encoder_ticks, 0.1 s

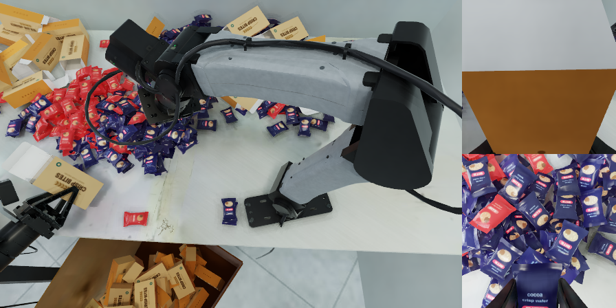R joints 52 76 60 -45 10 37, 221 -165 157, 43 26 -87, 25 -96 -16, 28. L joints -95 104 14 73 -51 -51, 105 76 82, 73 -66 -18, -45 -66 60, 40. Camera -121 -246 599, 43 -7 -90, -18 -98 -1
2641,2916,2725,1534,2167,2474,28,972,3229,2206,2875,1463,1464,40

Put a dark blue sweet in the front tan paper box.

2691,2960,2790,1551,2184,2469,17,978,3227,2201,2905,1486,1461,38
